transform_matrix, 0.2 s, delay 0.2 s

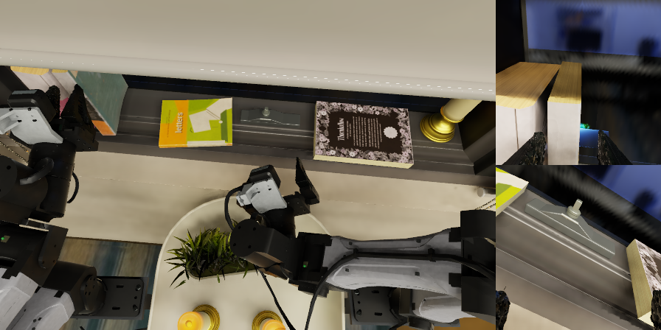R 230 -52 137, 99 0 -17, 8 -88 47, 92. L 291 295 288, 99 3 10, 2 -100 4, 38. Camera -22 -2 708, 42 1 -91, 2 -100 0
right matrix: 0.147 0.084 0.986 0.230 0.477 -0.879 0.003 -0.052 0.867 0.470 -0.169 0.137; gripper: 0.092
left matrix: -0.101 0.021 0.995 0.291 0.042 -0.999 0.025 0.295 0.994 0.044 0.100 0.288; gripper: 0.038

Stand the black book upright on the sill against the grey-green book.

right matrix: 0.172 0.108 0.979 0.231 0.944 -0.301 -0.133 -0.145 0.280 0.948 -0.154 0.138; gripper: 0.094
left matrix: 0.047 0.031 0.998 0.277 0.015 -0.999 0.030 0.296 0.999 0.013 -0.048 0.242
